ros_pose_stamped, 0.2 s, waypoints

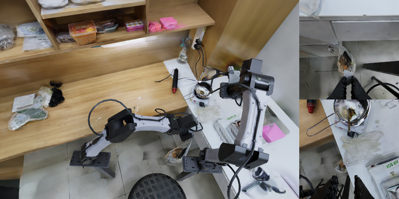R 271 -355 322, 46 1 -89, -2 -100 -3, 20. L 161 -242 61, 16 -55 -82, -95 -31 2, 8. Camera -176 -2 917, 55 0 -84, 4 -100 3
right_pose: {position: {x: 0.2705, y: -0.3547, z: 0.3216}, orientation: {x: -0.971, y: 0.013, z: -0.239, w: 0.010}}
right_gripper: {position: 0.0201}
left_pose: {position: {x: 0.1615, y: -0.2424, z: 0.0606}, orientation: {x: 0.775, y: -0.555, z: 0.238, w: 0.187}}
left_gripper: {position: 0.0081}

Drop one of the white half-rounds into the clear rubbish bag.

right_pose: {position: {x: 0.2699, y: -0.3541, z: 0.3215}, orientation: {x: -0.972, y: 0.009, z: -0.236, w: 0.009}}
right_gripper: {position: 0.0199}
left_pose: {position: {x: 0.1686, y: -0.2579, z: 0.0564}, orientation: {x: 0.761, y: -0.563, z: 0.258, w: 0.193}}
left_gripper: {position: 0.0000}
